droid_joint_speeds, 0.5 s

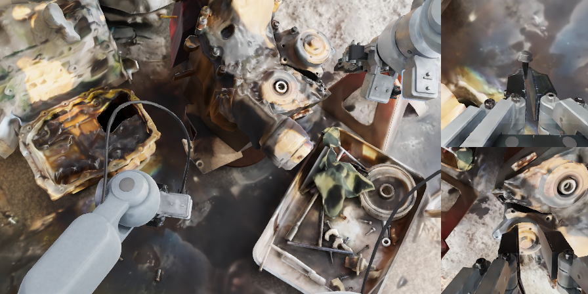R joints -107 -12 65 106 -28 33 -42, 492 -373 443, 41 14 -90, 30 91 28, 20. L joints 29 -66 34 -86 45 25 67, 444 25 132, 20 -15 -97, -87 43 -24, 6. Camera 104 6 1195, 38 -13 -92, -33 -94 0

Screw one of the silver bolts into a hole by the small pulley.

[0.12, -0.14, -0.18, -0.10, -0.66, 0.43, 0.61, 0.81, 0.27, 0.11, -0.33, -0.48, 0.04, 0.33, -0.13, 1.00]
